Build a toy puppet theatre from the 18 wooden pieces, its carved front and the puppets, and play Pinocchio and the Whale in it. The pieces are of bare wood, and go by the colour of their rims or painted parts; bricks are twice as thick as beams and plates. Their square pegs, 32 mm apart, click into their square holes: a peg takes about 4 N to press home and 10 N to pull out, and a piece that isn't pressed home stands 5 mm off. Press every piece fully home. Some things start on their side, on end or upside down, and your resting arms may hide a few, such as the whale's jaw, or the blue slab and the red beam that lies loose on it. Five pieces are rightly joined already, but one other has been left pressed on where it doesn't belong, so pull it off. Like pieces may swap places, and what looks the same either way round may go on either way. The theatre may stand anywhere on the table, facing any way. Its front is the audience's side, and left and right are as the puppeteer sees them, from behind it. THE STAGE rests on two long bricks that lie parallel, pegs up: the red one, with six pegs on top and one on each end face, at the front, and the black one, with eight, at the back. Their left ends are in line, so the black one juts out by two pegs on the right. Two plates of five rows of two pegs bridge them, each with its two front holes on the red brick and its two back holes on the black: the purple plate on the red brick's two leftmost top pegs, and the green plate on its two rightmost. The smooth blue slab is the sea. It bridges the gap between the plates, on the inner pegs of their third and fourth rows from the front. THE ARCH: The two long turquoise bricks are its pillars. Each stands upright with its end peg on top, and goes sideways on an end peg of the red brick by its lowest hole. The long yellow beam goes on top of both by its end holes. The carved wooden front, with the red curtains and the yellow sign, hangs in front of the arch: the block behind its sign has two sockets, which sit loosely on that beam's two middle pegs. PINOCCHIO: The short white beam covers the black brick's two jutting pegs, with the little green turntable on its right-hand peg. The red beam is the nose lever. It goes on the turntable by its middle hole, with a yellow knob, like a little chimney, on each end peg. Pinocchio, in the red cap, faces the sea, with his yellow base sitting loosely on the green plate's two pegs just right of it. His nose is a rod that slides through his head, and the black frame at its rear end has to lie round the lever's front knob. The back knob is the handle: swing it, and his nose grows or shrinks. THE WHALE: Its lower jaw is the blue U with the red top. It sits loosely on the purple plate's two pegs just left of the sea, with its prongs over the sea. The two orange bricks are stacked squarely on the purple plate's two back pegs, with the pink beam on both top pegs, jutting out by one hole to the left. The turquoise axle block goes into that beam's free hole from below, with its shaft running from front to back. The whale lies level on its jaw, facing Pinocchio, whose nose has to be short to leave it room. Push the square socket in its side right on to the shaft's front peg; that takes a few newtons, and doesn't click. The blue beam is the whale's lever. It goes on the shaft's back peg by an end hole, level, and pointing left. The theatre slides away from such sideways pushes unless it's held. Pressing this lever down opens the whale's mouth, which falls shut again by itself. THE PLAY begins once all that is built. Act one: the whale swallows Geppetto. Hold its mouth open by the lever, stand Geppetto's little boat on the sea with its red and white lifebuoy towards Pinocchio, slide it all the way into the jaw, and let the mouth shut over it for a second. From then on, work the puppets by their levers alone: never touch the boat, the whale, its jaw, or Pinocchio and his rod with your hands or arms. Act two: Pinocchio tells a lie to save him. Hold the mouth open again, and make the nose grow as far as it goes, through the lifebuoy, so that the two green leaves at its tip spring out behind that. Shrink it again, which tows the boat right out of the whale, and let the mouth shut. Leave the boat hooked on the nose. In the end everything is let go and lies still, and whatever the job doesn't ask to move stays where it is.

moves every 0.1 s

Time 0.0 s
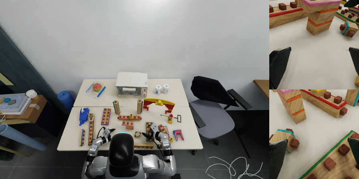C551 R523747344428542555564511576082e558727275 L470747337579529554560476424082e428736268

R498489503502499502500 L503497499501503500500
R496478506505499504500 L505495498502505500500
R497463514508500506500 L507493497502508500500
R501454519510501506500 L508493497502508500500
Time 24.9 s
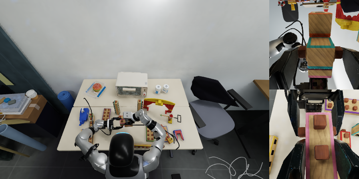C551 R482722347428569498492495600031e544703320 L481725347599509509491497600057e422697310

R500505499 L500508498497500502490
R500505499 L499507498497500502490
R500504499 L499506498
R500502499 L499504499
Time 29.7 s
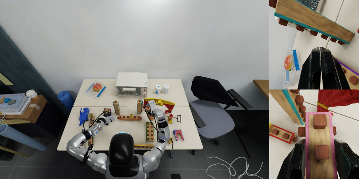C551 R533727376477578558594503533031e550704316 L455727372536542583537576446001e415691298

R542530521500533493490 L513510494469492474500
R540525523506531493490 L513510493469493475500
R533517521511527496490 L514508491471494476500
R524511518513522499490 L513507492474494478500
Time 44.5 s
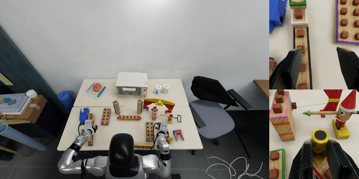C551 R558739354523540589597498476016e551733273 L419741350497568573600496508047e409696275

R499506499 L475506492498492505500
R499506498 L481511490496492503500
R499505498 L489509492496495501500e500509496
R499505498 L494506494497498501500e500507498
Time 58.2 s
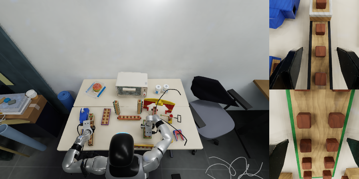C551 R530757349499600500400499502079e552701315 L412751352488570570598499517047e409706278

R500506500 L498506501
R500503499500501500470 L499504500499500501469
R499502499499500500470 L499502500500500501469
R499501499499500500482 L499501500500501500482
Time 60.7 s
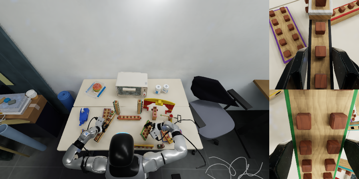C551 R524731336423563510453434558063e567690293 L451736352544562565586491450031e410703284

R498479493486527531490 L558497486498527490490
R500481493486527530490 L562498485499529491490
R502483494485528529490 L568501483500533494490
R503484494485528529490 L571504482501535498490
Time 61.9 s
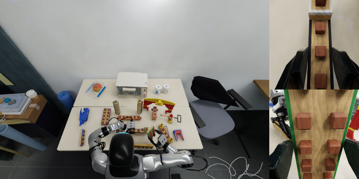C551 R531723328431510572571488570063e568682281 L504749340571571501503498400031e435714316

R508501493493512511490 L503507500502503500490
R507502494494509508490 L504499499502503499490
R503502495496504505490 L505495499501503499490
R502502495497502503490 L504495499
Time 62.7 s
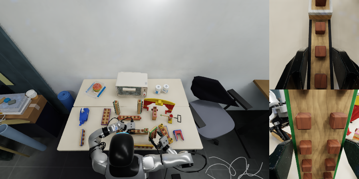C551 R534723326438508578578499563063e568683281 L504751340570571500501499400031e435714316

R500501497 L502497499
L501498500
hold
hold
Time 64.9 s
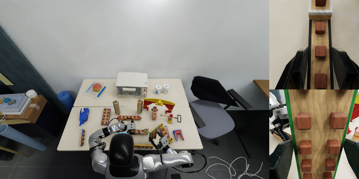C551 R534723326438509578578500562063e568682280 L505753340571570500500500400031e436715315

hold
hold
hold
R496496501503495497490 L500501500500500500518
R491491501506491494490 L500500500500500500518
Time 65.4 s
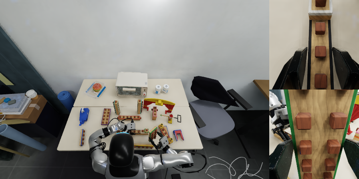C551 R533722326436509576576497564063e568682280 L505753340571570500500500400040e436715315

R484487503510484490490 L500500500500500500512
R479486503512479488490
R473485505517473487490 L495493500
R470485507520470486490 L490485500
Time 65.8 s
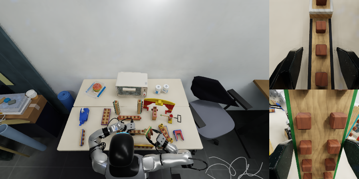C551 R525717326418507557554476581063e567680281 L504752340571571500500500400047e435715315

R468489511522468486490 L488478499
R467494513522469485490 L490474499
R471499518522471482490 L489473502506504496500
R474503520523472479490 L488472506514507493500
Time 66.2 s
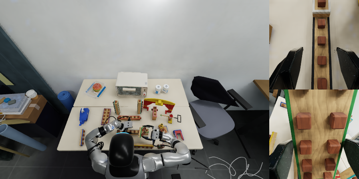C551 R513715329403513522512448584063e568687287 L498745341572570502499503400047e430711314

R479508523522474476490 L484470515526509492533
R483510525522477474490 L481471522534509493533
R488512527522480471490 L477475528540509499519
R490514528521481470490 L475478531542508503500
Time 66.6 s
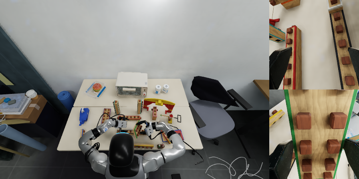C551 R506721335409541497468432565063e565694298 L490737349575563521490541409079e422708308

R493515529521482469490 L470485532541509509500
R494515530520483469490 L465492533540509514500
R497515531520484468490 L461498531537510520500
R497514532519485468490 L459502528533511525500
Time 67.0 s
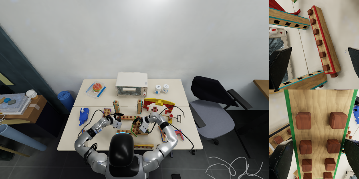C551 R504729343433574491429440537063e557695311 L477735360566562541470573439079e419705304

R499516532518485467490 L458505525528513529500
R499517531517485466490 L457505525525514531500
R501517528514486466490 L457507522520515534500
R502517525511488467490 L456508520516515536500
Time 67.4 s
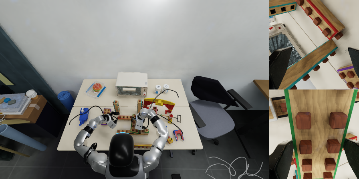C551 R504738352471596495405472511063e544694321 L463736367549572550433567469079e419701306

R503514519508491472490 L457510517512515538500
R504511514506493475490 L457513515508515539500
R504510510504496485490 L459515512504514537500
R501509508504498493490e488492504 L459517511501512535500
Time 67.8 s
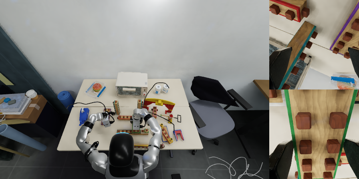C551 R506745355498600498400498501063e535695324 L450741372524583550406533491079e423698310

R498503507503499498490e494489502 L462519508498509530500
R496497505 L466519506496507526500
R495495503 L472516504495505519500
R494495502 L476513503495503514500
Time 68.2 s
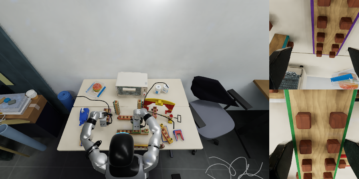C551 R507747356500600499400500501063e534693325 L441747374505590544400505501079e428696315

R494495503 L483507502497500508500
R494494503 L489502501499499504500
R494494503 L494498501
R494495503 L497498501
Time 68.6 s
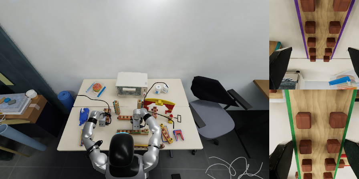C551 R507746356500600499400500500063e533693325 L438749374501591541400501501079e430696316

R496496502 L497497501
R497497501 L497497502
R498498501 L498497502
L498498501
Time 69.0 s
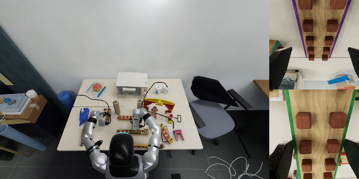C551 R506745356499600500400499500063e533692325 L438748374500591542400500501079e430696316

hold
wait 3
R502501500
R503502500
R505502500
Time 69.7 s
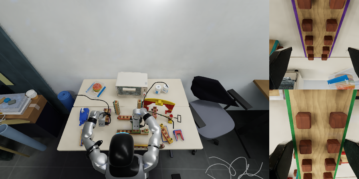C551 R506745356499600500400499500063e533692325 L437748374500591542400500500079e429696316

R507503500
R506504499
R504505499
R502505499e498497500
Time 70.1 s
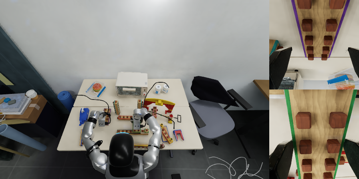C551 R507746356499600500400499500063e534692324 L437748374500591542400500500079e429696316

R501505499e497497501
R502504499
R501503499
R501502499
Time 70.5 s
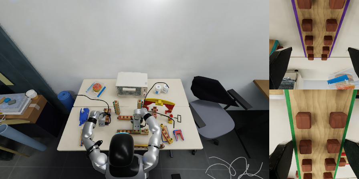C551 R507746356499600500400499501063e534691325 L437748374500591542400500500079e429696316

hold
hold
hold
hold
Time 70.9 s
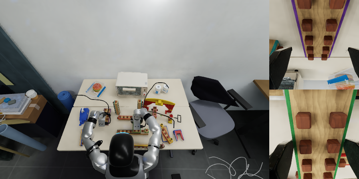C551 R507747356499600500400499500063e533692325 L437748374500591542400500500079e429696316

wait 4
R500501500
hold
R501504499499500500490
R501506499498500500490
R502507498
R503507498498499499490
R503506498
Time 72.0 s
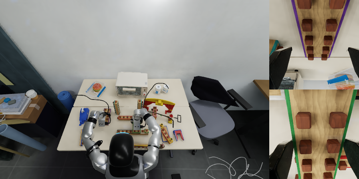C551 R507748356499600499400499500063e533692325 L437748374500591542400500500079e429696316

R504507497498499498490
R503507497
R503506497
R503506497
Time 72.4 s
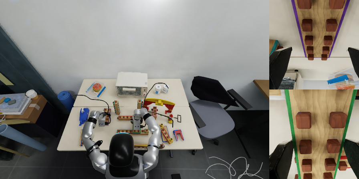C551 R507748356499600498400499500063e532693325 L437748374500591542400500500079e429696316

R503506497
R503506497
R502506497
R502506497
R503506497
R505511494497500498490
R506515492496499497490
R506515491496499497490
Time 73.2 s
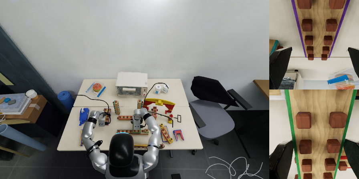C551 R507748356499600498400499500063e532693325 L437748374500591542400500500079e429696316

R507516491495499496490
R507518490495499496490
R508519490495500496490
R508520489495499496490
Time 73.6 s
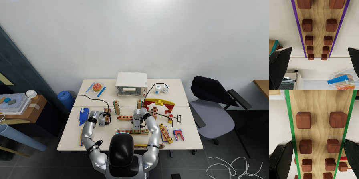C551 R507749356499600498400499500063e532693325 L437748374500591542400500500079e429696316

R509521488495500496490
R509521487494499495490
R509521487494499495490
R511522487494499495490
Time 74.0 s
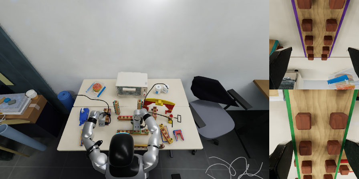C551 R507750356499600497400499500063e532694325 L437748374500591542400500500079e429696316

R509521487494499496490
R509520488494499496490
R510520488494499495490
R510519488495499495490
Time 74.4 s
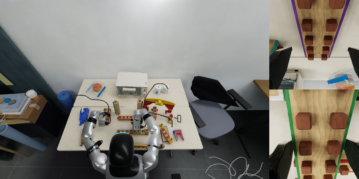C551 R507750356499600497400499500063e532694325 L437748374500591542400500500079e429696316

R510519488495500495490
R509520488495499495490
R509519488494500495490
R510519488494499495490
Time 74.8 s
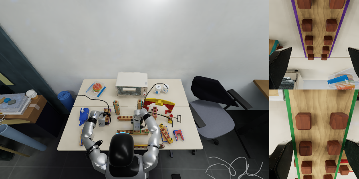C551 R507750356499600497400499500063e532694325 L437748374500591542400500500079e430696316

R506511493497500497490 L501509503
R501503498499500499490 L501517506
R499501499500500500490 L499522508
R498499500500500501490 L495523506
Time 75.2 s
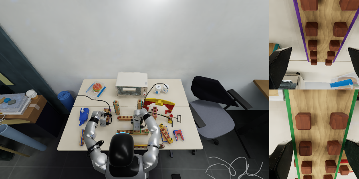C551 R507750356499600497400499500063e532694325 L439753376502591542400501502079e432698318

R500500500500499500518 L494518504
R500500500500499500518 L494514503
R500500500500500500513 L495510501
L496509500
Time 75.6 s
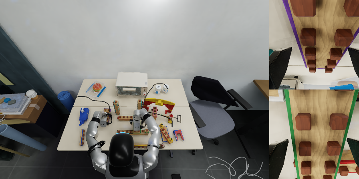C551 R507750356499600497400499499080e532693325 L439757378501591542400501501079e435700319

R500491500 L497507499500500501470
R500483500 L498505499500500501470
R499476500 L498504498499500501482
R499475500 L498503498499500501487
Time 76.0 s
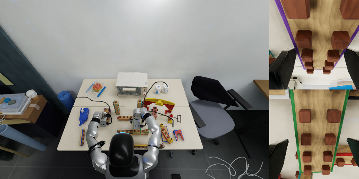C551 R507744356500600498400500499080e533691325 L438757378501590543400501500063e435700319

R499477500501505508500 L498503498499500501487
R499479501501509516500 L499504498499500501487
R497478503502515525500 L498494498
R492477504503518531500e533493484 L498485498
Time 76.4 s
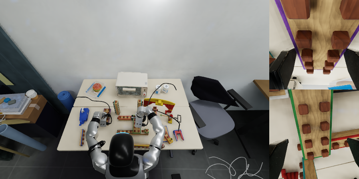C551 R508737357480598501403481512080e540688322 L437757377500591542400499500063e434700319

R491478504502521534480e534497482 L501475497501499501490
R489480505501521536480 L506467498505499500490
R489483506500522536488 L514461484505496499490
R490481508500522536500 L522457472504495499490
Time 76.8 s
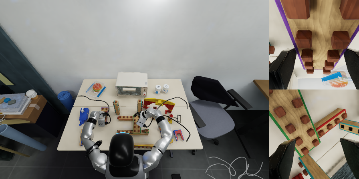C551 R506731359445583512425445537060e552688315 L435747374492589545400494494063e428696315

R491481509499523536500 L537464454497494496490
R492482509498523536500 L547473443490493494490
R495482510497524536500 L558484449491501491490
R496483510496525535500 L564489462494509490490
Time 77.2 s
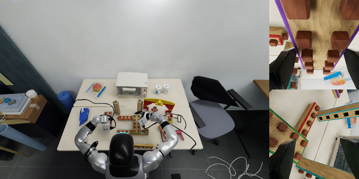C551 R505727362422556529467424557060e559692309 L450739358494592538400497490063e422695310

R499484511495526535500 L567496481500514491490
R501485512494526534500 L567501493504514492490
R504486512494526534500 L551507504506506497490
R506487513494527533500 L535512510506498502490
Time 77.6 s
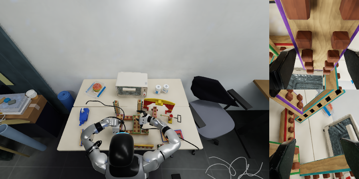C551 R505724365419527551517427566060e562695305 L472741355505591540400503505063e429699315

R508488513494528532500 L516516509503494504490
R510489513494528532500e504516491 L505517507502494503490
R513491514494529531500e502519493 L498509505502496501490
R513491515495530530500 L500502503
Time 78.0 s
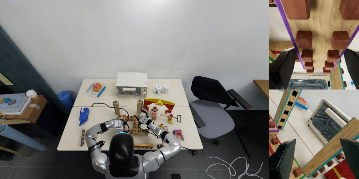C551 R508722370436505576564448557060e563701302 L474746356499591542400499501063e433702318

R512490517496530529500 L501498502
R513496517494531528500 L501498502e500493501
R513501518493529526500 L501497502e500492501
R513504518493528523500 L501497500
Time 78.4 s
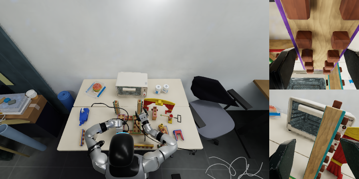C551 R511721377467495594592478531060e559708305 L473746357498590543400499500063e433701318

R511506517494524519500 L504498498
R510507516495521515500 L503498500
R508504513497515511500 L502499500
R506501510498511508500
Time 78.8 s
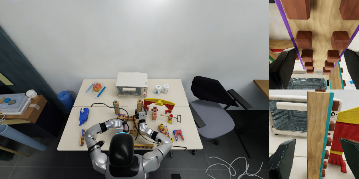C551 R513725382490499599599497510060e553714309 L474746357500590543400500500063e433700318

R505499506499507504500
R502497502500503502500
R501496500
R499496500
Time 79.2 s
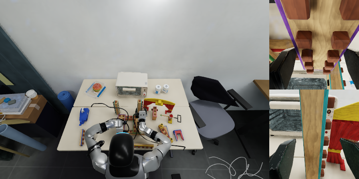C551 R514725383494501600600499506060e552714309 L474746357500590543400500500063e433700318

R500496500
R500496500
R499496500
R499498499
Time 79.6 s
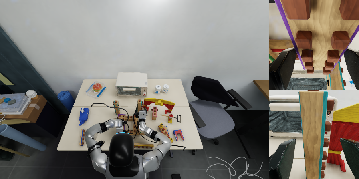C551 R514724383494500600600500506060e552714309 L474746357500590543400500500063e433700318

hold
hold
hold
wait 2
L500500499500499499490
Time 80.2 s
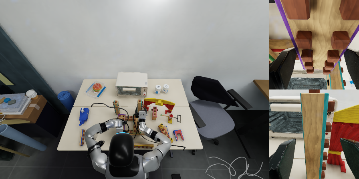C551 R514724383494500600600499506060e552714309 L474746357500590543400500500063e433700318

L500501499
hold
L499503500
L499504501
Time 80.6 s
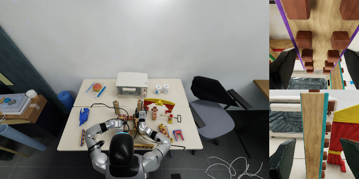C551 R514724383494500600600499506060e552714309 L475746356501590543400501500063e433700318

L499503501
L499502501
L499502501
L499502501
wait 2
